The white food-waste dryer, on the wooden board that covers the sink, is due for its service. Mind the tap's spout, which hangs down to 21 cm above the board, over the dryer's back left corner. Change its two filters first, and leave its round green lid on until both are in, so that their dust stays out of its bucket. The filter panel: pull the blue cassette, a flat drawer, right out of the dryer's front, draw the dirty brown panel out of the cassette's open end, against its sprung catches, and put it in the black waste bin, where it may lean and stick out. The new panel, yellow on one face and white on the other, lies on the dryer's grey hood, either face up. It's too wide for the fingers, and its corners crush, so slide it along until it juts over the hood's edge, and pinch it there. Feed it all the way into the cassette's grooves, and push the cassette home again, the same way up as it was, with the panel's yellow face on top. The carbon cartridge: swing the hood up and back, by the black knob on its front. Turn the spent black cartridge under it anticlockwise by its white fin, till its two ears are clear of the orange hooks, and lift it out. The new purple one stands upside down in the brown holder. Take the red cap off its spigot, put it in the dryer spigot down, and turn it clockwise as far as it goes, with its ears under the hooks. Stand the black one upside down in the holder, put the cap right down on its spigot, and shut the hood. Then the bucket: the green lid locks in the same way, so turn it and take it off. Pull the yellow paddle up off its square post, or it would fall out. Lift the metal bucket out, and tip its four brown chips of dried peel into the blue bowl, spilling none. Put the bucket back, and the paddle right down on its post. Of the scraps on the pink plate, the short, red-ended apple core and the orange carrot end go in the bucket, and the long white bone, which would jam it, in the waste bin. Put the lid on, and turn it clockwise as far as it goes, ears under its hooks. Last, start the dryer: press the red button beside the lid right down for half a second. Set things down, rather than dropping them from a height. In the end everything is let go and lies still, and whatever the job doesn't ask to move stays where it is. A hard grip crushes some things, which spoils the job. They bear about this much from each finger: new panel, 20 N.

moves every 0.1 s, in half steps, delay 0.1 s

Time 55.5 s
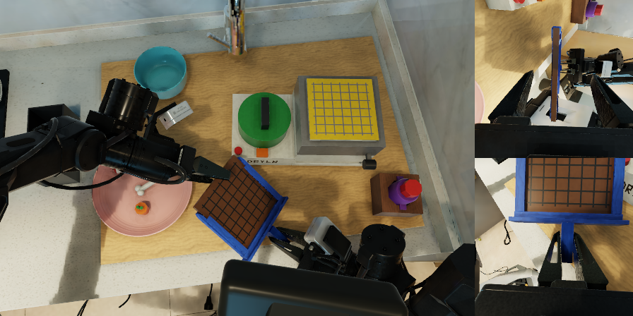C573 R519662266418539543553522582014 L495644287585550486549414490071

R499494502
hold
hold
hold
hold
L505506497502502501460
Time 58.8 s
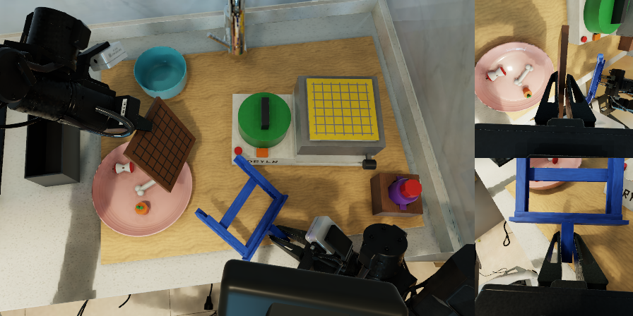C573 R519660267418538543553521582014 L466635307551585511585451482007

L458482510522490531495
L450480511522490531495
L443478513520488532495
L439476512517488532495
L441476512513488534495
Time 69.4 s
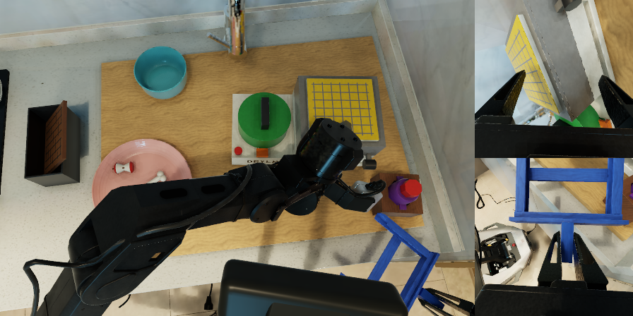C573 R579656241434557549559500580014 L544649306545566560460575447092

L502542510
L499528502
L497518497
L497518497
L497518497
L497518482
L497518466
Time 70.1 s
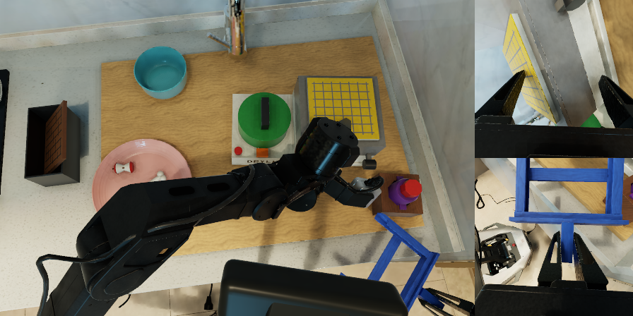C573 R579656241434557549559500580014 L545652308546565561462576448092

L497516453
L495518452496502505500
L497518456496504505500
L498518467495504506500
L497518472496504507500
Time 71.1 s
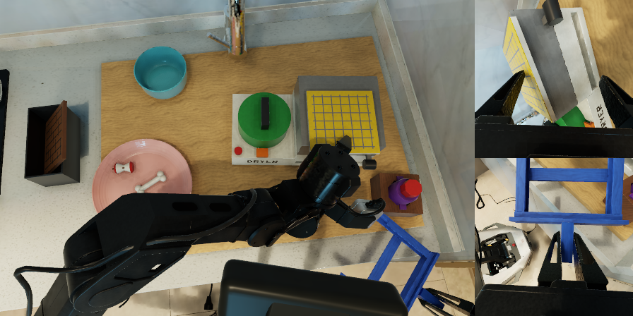C573 R579656241434557549559500580014 L545652299545564563463577448093

L498518477495504506500
L497518482495504506500
L497518482496504505500
L497518482498504506500
L498518483496504507500
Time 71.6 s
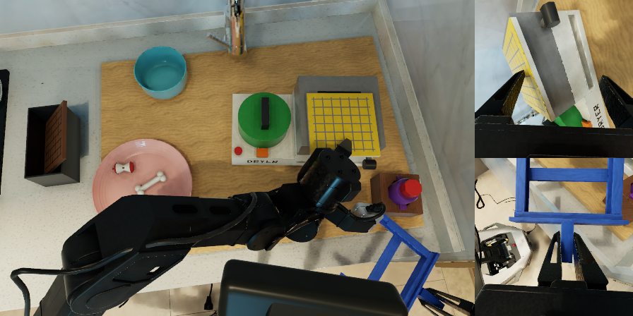C573 R579656241434557549559500580014 L545652298545564562463577448093

L499516486496502505500
L499516489496502505500
L499516489496502505500
L498516490498502506500
L498516490498502506500
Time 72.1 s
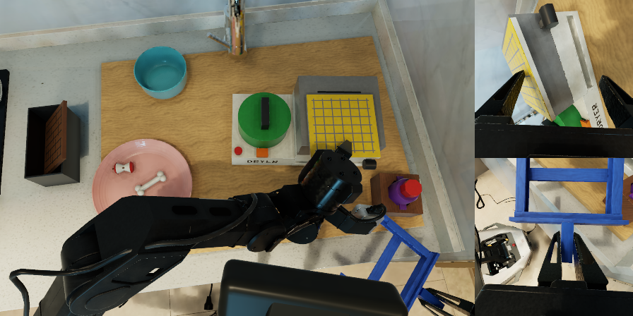C573 R579656241434557549559500580014 L544652297545564562463577447093

L498516490
L499492492502504501500
L501468493504506498500
L506466499516508487500
L511466512526508475500
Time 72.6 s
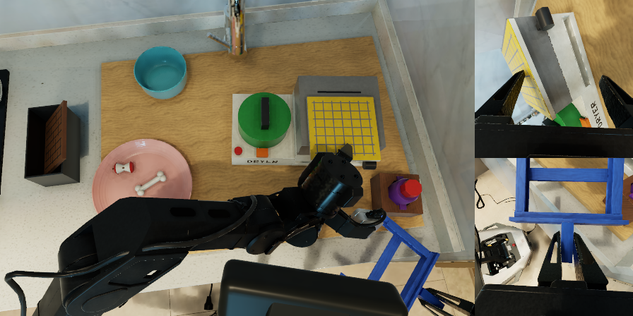C573 R579656241434557549559500580014 L545651295548563561460578452093

L508468519531506468500
L505470522532506467500
L505470525531504466500
L505472522531504466500
L505478519532506467500
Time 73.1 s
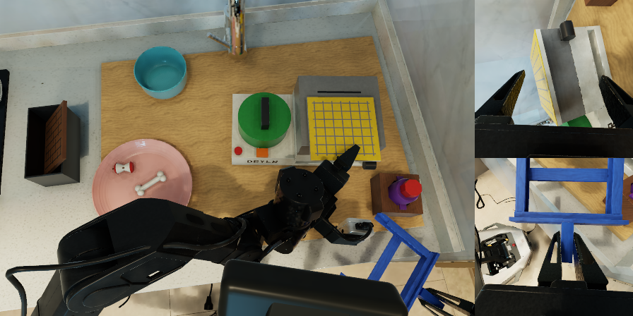C573 R579656241434557549559500580014 L548648297565536567476593474093

L505480519533506470500
L505480519533504470500
L505480519531506468500
L500484516519502480500
L496488515508496491500
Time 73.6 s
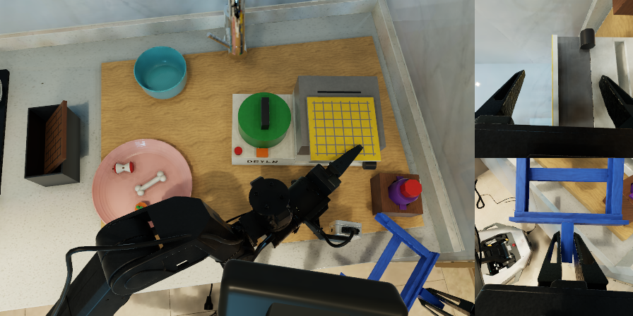C573 R579656241434557549559500580014 L551647299575505566496600497093

L497476510505496494500
L495466512506496492500
L494464513506494492500
L494464513508494491500
L497470510506498492500
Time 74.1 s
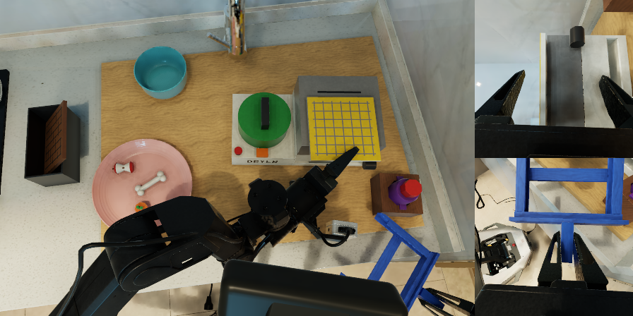C573 R579656241434557549559500580014 L550649300575504566497600498093

L499484504
L499492502
hold
hold
hold
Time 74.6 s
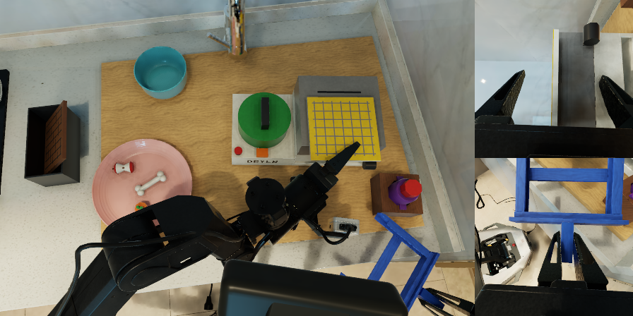C573 R579656241434557549559500580014 L550646301574500567499600500093

hold
hold
L501494498498500499460
L504486495498500496460
L504486495498500496460
L503492497498500499460
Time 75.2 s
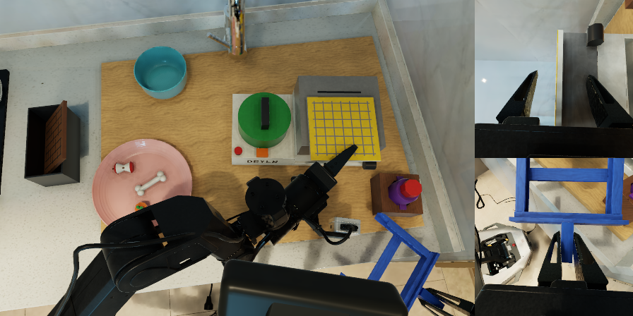C573 R579656241434557549559500580014 L550644300574499567500600501047

L500498500498500499460
L500500500498500499476
L501500498500500500493
hold
hold
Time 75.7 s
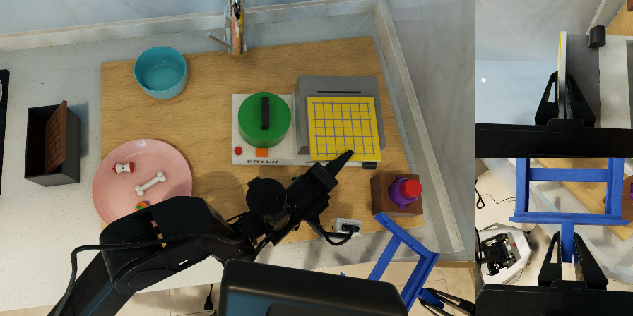C573 R579656241434557549559500580014 L550644300574500567500600500007

hold
L501500498500500500506
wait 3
L500474500
L498448499
R477492502503494490490 L478438482500512503500
R457486506503488477490 L459440469501522506500
R437474508511474468490 L444456462500526510500
R431472508511472468490 L438462459500526513500
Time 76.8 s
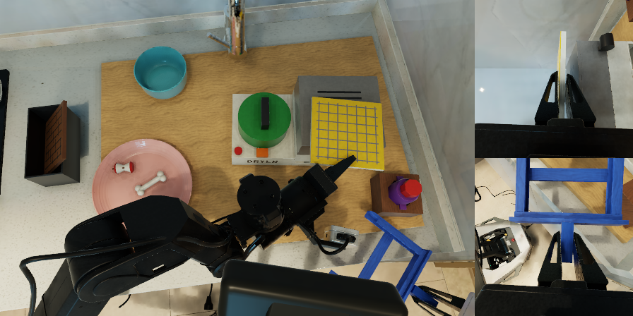C573 R575655242439565546557496582014 L548636294581504558496600499007

R432468517507468475490 L435466460500526513500
R433462528505462481490 L435466460500528510500
R446470547501460493490 L435466460500528510500
R456476557497458503490 L435468460500526513500
R470490566498462506490 L436466458501526511500
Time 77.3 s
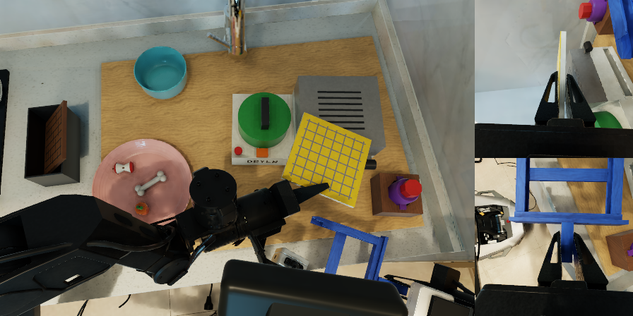C573 R561649247440574529529487595014 L535632282593516534484599499007

R471494570499462507490 L436464458500526510500
R474496569502464507490 L433466458500526510500
R474496572504464508490 L436466458501528511500
R477496569505464512490 L436466458501526511500
R477496572507464514490 L437468456500526510500
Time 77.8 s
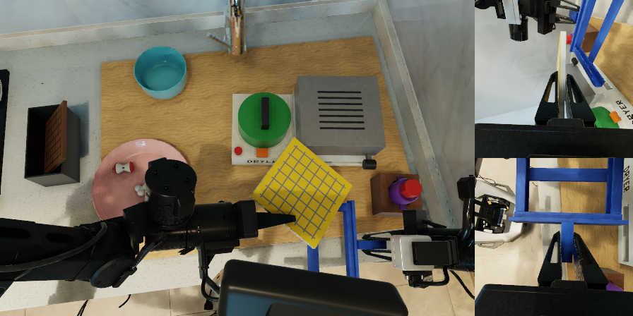C573 R554648263428569507496486599014 L521628269596528508472596503007

R481498570509468515490 L439464461501526508500
R481496570510468516490 L439466461500526510500
R490496544505482509490 L462474480501514506500
R494496539505486509490 L468476482502512504500
R494490536508482512490 L466482475501518506500
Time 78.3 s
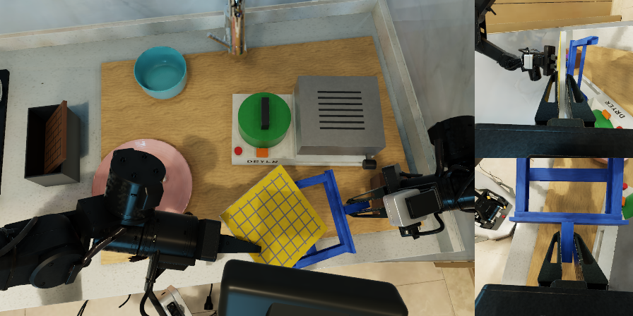C573 R550648276421560492474478594014 L509623259592536487465593508007

R494494542508484512490 L463482472499518507500
R495500525503490505490 L478484489500508503500
R496498517503492505490 L482486490502506501500
R497492516505492507490 L480490489500508503500
R497494516503494505490 L480492486500508503500
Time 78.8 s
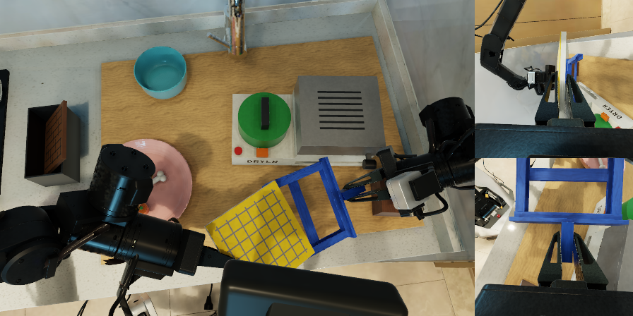C573 R549647283417554485465471589014 L502621253588541475461591512007

R500498513503496503490 L484490492502506501500
R497496510505494504490 L486492491500506503500
R498496509503494505490 L488492493500506503500
R498496509502496504490 L488492493
R500496510503496503490 L486492491500506500500
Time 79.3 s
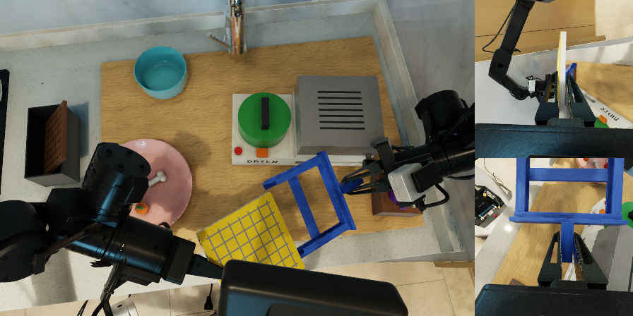C573 R548647286416552482462469587014 L499620250586543471460590514007

R499494507 L491494495
R499496504 L494496501
L499498502
hold
hold
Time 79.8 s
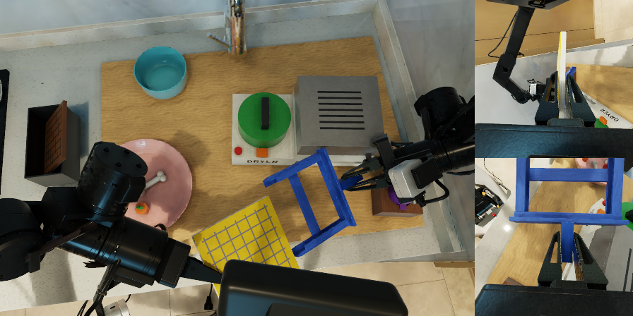C573 R548647287416551482462467586014 L498619250585543469460590515007

hold
hold
L497502503
L496508507
L496512507
L496516507500500503500
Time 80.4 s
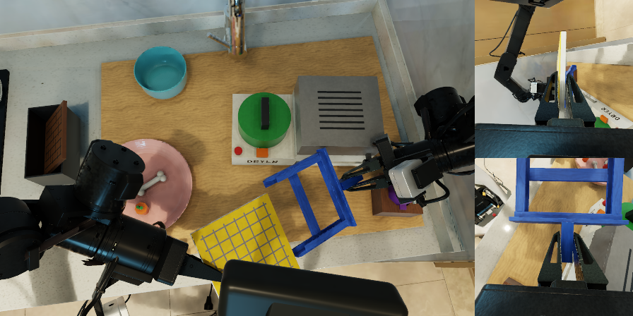C573 R548647287416551482461467586014 L497619251586542470461591516007

L496518507
L496518505
L496518505
L496518505
L498518506499500504500
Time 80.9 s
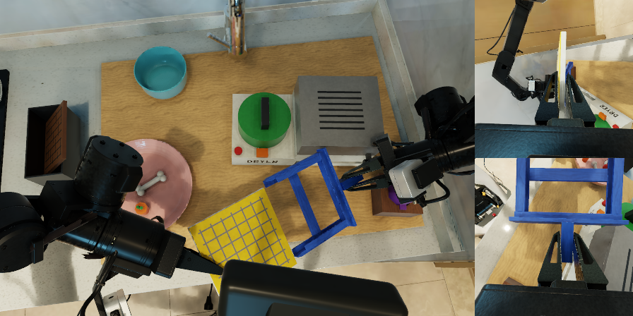C573 R548646287416551482461467586014 L496622253586542470461591517007

L498518506
L496518507
L496518507
L498518506
L501516506
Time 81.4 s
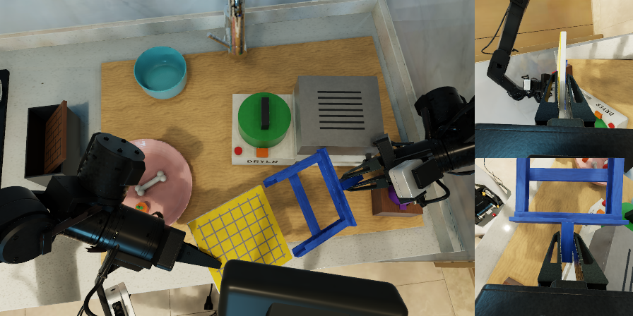C573 R548646287416551482461467586014 L496625255585544470460590517007

L506514505
L509514505
L511512506
L511512506
L512512507
